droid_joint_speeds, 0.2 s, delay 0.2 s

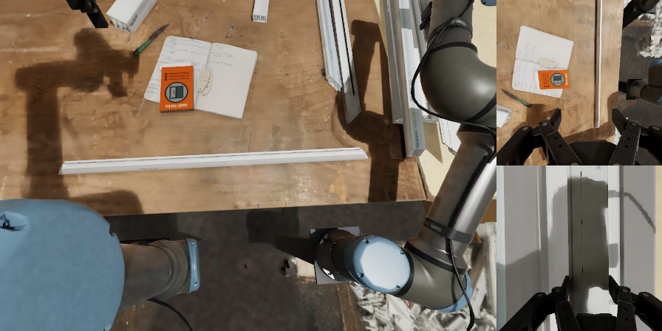R joints -111 -154 -26 -84 89 -13, 795 -762 76, 12 -8 -99, -15 -99 6, 64. L joints -85 -95 -68 -114 92 95, 487 226 402, -14 -1 -99, -99 -1 14, 87. Camera 82 0 728, 28 -5 -96, -6 -100 3

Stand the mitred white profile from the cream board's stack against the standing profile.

[0.03, 0.48, -0.42, -0.06, -0.02, 0.07, 0.72, 0.00, 0.00, 0.00, 0.00, 0.00, 0.00, 0.00]
